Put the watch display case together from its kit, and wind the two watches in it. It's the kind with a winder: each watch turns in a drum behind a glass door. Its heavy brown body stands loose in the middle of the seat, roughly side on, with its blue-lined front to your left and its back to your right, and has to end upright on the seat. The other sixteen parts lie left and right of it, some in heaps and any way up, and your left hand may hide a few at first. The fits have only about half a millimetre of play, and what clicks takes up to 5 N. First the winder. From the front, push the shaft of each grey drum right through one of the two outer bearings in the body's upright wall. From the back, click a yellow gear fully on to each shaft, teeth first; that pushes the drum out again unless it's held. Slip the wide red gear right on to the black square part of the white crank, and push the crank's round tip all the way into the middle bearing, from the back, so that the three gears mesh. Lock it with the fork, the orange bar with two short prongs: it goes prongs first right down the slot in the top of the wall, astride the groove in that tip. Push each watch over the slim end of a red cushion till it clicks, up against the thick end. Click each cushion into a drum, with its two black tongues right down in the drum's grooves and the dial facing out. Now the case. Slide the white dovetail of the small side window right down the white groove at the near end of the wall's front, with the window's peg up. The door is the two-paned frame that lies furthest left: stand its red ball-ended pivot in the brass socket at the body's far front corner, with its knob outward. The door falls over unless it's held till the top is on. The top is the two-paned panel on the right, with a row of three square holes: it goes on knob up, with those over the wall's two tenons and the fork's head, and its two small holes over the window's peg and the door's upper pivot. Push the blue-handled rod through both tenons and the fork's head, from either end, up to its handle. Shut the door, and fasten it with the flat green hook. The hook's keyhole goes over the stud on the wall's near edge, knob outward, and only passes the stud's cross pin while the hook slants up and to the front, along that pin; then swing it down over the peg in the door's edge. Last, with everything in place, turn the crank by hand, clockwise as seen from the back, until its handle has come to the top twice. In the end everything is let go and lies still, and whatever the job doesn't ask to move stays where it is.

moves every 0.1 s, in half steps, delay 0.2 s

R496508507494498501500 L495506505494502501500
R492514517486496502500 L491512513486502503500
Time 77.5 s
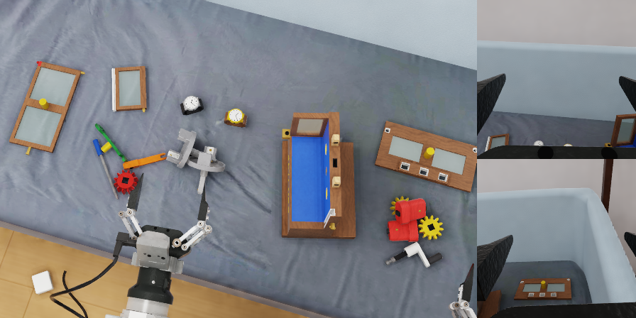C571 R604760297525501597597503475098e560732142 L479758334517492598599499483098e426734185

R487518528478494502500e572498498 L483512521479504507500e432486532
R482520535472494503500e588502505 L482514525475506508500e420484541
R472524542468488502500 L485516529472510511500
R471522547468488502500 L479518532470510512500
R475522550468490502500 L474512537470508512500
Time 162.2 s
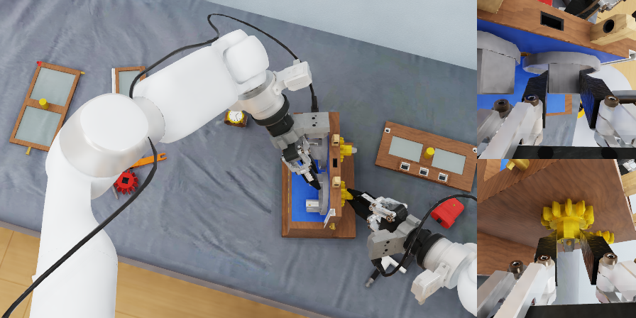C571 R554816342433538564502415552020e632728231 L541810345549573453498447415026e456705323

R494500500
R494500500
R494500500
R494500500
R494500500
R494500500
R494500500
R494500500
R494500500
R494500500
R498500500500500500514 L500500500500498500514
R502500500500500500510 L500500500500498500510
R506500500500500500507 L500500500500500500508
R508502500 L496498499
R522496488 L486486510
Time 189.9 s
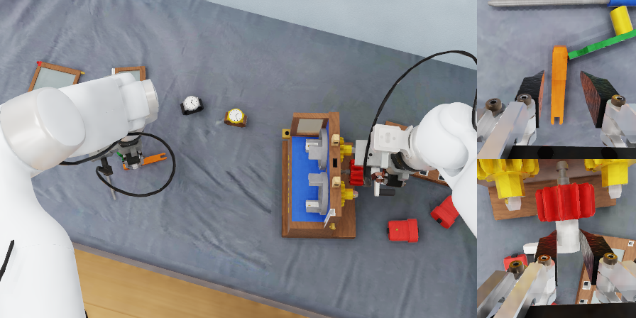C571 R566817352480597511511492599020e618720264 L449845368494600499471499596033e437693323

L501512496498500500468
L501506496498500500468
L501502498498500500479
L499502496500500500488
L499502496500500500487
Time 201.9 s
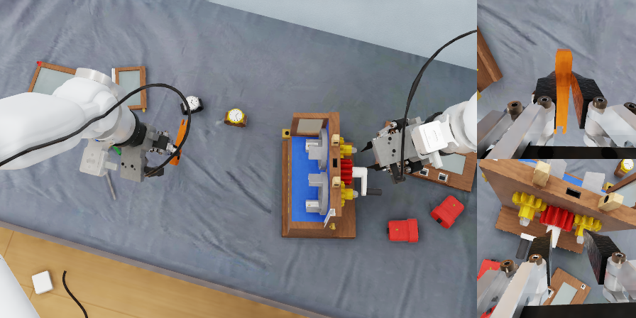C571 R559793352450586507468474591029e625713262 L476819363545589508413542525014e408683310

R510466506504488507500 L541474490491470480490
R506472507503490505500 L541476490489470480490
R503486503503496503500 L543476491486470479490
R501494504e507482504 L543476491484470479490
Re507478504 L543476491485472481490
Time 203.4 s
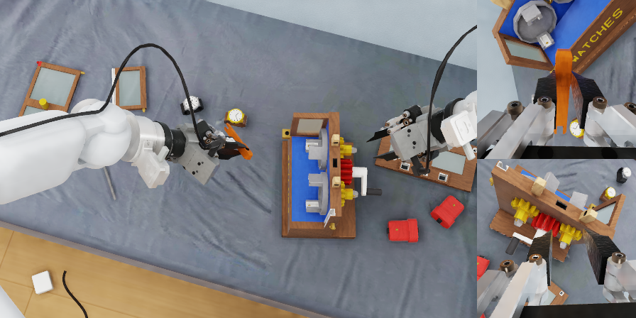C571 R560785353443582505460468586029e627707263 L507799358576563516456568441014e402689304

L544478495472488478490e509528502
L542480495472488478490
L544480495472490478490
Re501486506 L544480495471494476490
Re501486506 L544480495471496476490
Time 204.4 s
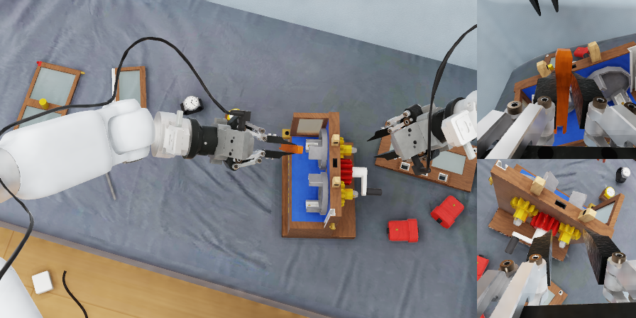C571 R560785353443582505460467586029e627705264 L530786354595532502489536407014e411702307

L545486497473502476490
L547484496473500476490e533570483
L545486499474496480490e525572475
L527492501484494486490
Re501488504 L525492500487496491490
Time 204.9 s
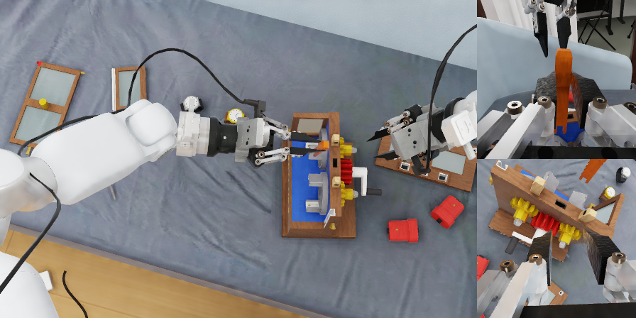C571 R560785353443582505460467586029e627704264 L541780353599509496495514401014e419715307

Re501488504 L525490500485496491490
L522492497490498492490e505534478
L516506496493498496490e506540474
L511510501493496496490
L508508498
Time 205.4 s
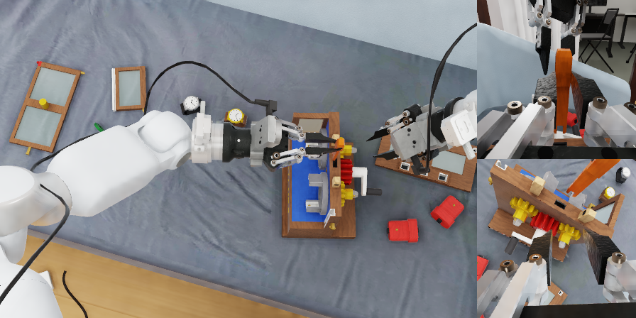C571 R560785353443582505460467586029e627703264 L547778353600501498498503400014e422723304

L504510499
L502514501e508528482
L502518500e509534477
L500516502
L500514502
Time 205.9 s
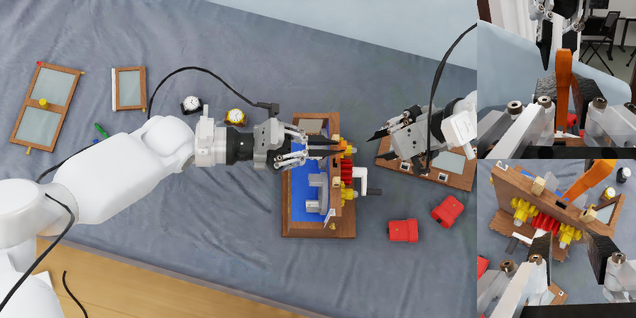C571 R560785353443582505460467586029e627703264 L548781352600500499499501400014e424728301

L502508500
L502504500e504512491
Le502510491
hold
hold
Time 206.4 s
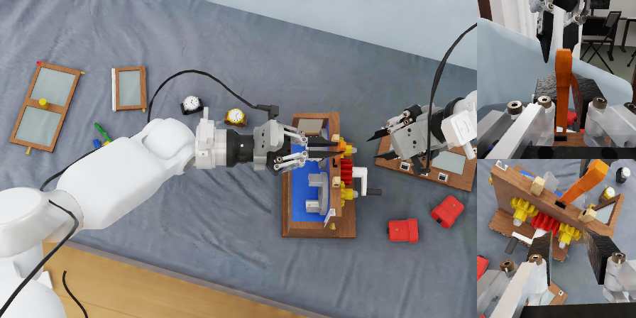C571 R560785353443582505460467586029e627703264 L548783353600500499499501400014e425731298

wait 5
L500500500500494498490
L498500500500488498490
L497502497498484499490
L497500497498484499490e476518463
L500500492498488499490e482522461
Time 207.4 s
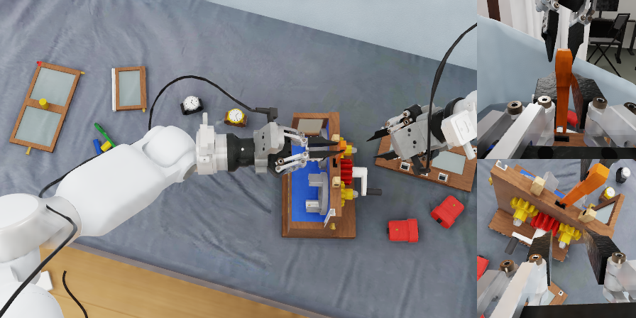C571 R560785353443582505460467586029e627703264 L549783354600499506506500400014e423733296

L498496499499488496490
L498496500500492498490
hold
hold
hold
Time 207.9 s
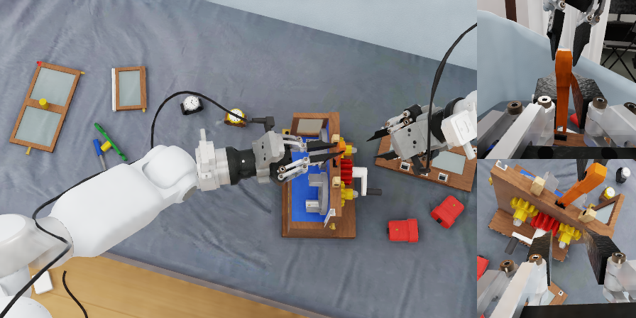C571 R560785353443582505460467586029e627703264 L549783353599498515515499401014e420735290

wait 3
L500504500500504500490
L500508500502506501490
L499504504
Le505508495
Le502508493
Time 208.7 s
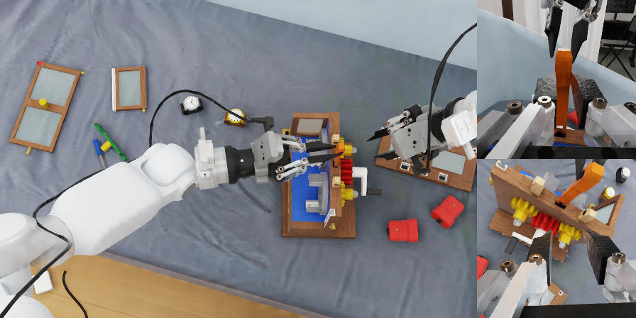C571 R560785353443582505460467586029e627703264 L548784353599498513513500401014e420736291

hold
hold
hold
L504502499498502499508
L504504499
L502504501
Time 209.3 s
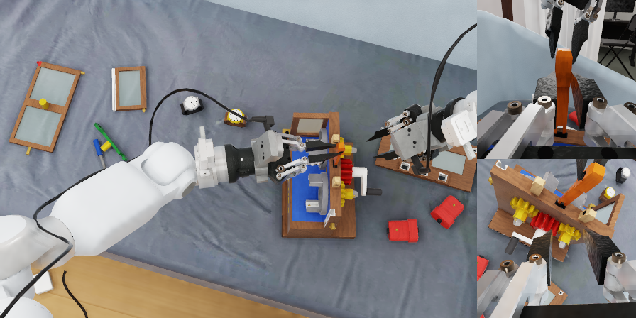C571 R560785353443582505460467586029e627703264 L548784353599498513513500401014e421736290

L500502502
L500504502e508518483
L500504500e510520481
L499506502
L498508500
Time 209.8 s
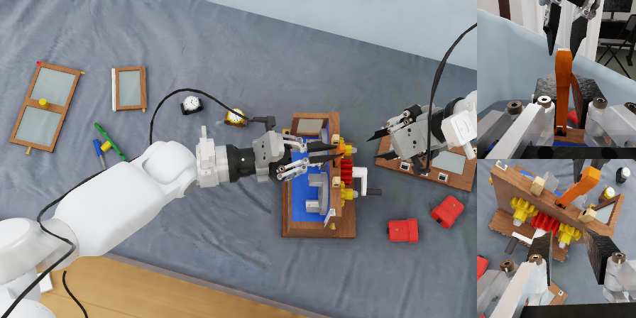C571 R560785353443582505460467586029e627703264 L549785353599498512512500401014e422738289

L500514500
L500516498
L500520498e514520484
L497524497e515522480
L495524497
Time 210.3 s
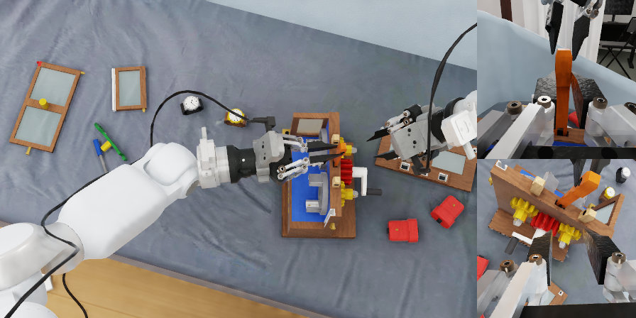C571 R560785353443582505460467586029e627703264 L549786353599497511512501401014e424740287

L493524498
L493524496
L493522496
L493522496
L493522496
L493522496
L493522496
L493522496
L493522496
L493522496
L493522496
L493522496
L495512495499508504500
L497500497499518504500
L496500499499520504500
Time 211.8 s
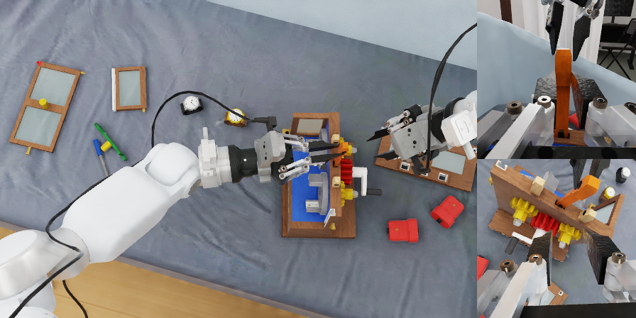C571 R560785353443582505460467586029e627703264 L549786353599496511511500401014e426742286

L496500501499520504500
L499504502499512504500
L499506504e514510497
L500508498e511516487
L498506500
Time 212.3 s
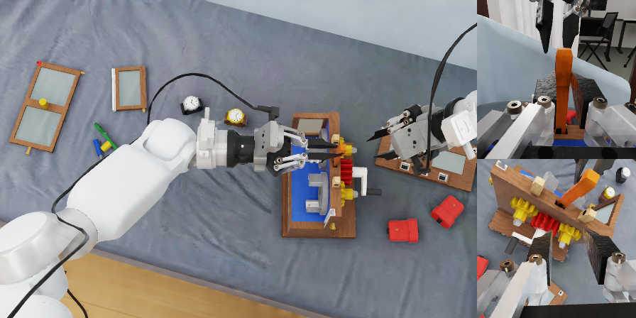C571 R560785353443582505460467586029e627703264 L549786353600500497497500400014e430741291

L500510500
L500510500
L500510500
L500508500
L500504500
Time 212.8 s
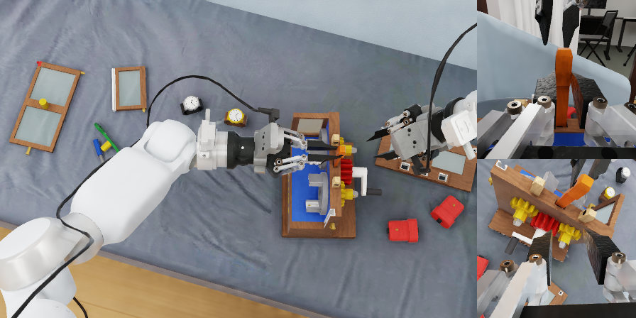C571 R560785353443582505460467586029e627703264 L549788353600500497497500400014e432743290

Le506508492
Le504508493
hold
hold
hold
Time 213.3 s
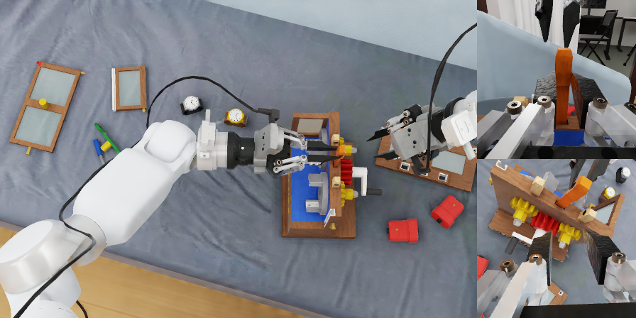C571 R560785353443582505460467586029e627703264 L549789353600500497497500400014e434744289

hold
hold
hold
hold
L498508500500498498500
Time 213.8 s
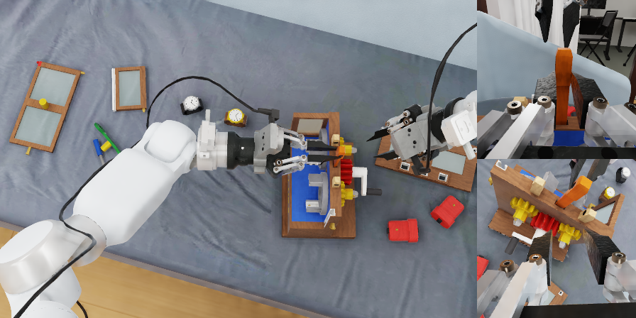C571 R560785353443582505460467586029e627703264 L549789353600500497497500400014e434744289

L498514500499498496500
L498520500
L498520500500498498500
L500520500e523514492
L500520500e525514492
